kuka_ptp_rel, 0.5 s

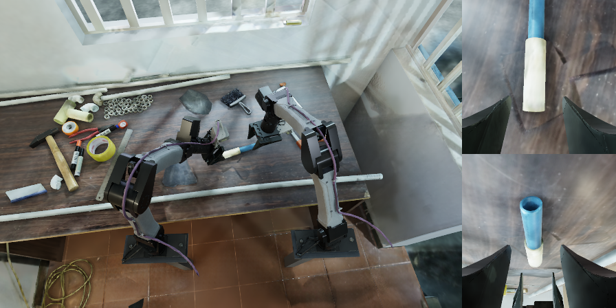R joints 22 130 109 -68 -12 94, 386 -67 54, -7 20 -98, -95 -31 1, 52. L joints -22 101 54 -2 39 35, 342 66 59, 25 -77 -58, -95 -31 0, 55. Camera -147 20 984, 46 1 -89, -3 -100 -2

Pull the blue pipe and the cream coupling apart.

R: PTP_REL {A1 -0.12, A2 1.76, A3 -1.52, A4 3.40, A5 -0.01, A6 -0.10}
R: GRIP(51.7)
L: PTP_REL {A1 -0.15, A2 3.44, A3 -0.59, A4 3.69, A5 0.04, A6 0.04}
L: GRIP(55.1)
